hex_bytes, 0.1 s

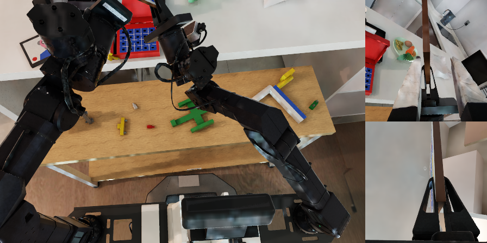R -60 408 459, -39 -49 78, -71 70 9, 8. L -126 340 394, 16 3 99, 72 -68 -10, 32. Camera 705, 0 93 38, 100 0 0

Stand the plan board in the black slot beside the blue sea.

800800800800800800FFF7FC7FD7FE800800800AE1
